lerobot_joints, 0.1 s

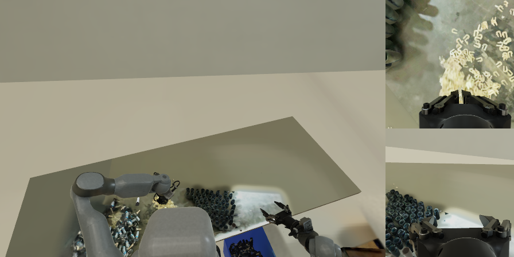R joints 41 -55 -64 123 56 -32 -52, 290 -458 238, 75 31 -58, 37 -93 -1, 89. L joints 137 63 -81 -103 -18 22 54, 406 101 21, 0 0 -100, -73 68 1, 8. Camera -46 -69 1236, 67 -2 -75, -4 -100 -1
{"right_j1.pos": 40.9, "right_j2.pos": -54.9, "right_j3.pos": -64.5, "right_j4.pos": 122.8, "right_j5.pos": 56.1, "right_j6.pos": -32.3, "right_j7.pos": -52.2, "right_grip.pos": 100, "left_j1.pos": 136.7, "left_j2.pos": 62.9, "left_j3.pos": -80.6, "left_j4.pos": -102.9, "left_j5.pos": -18.3, "left_j6.pos": 22.3, "left_j7.pos": 54.1, "left_grip.pos": 9}

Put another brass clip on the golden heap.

{"right_j1.pos": 40.9, "right_j2.pos": -54.9, "right_j3.pos": -64.5, "right_j4.pos": 122.8, "right_j5.pos": 56.1, "right_j6.pos": -32.3, "right_j7.pos": -52.2, "right_grip.pos": 100, "left_j1.pos": 136.8, "left_j2.pos": 62.9, "left_j3.pos": -80.6, "left_j4.pos": -102.9, "left_j5.pos": -18.3, "left_j6.pos": 22.3, "left_j7.pos": 54.1, "left_grip.pos": 6}
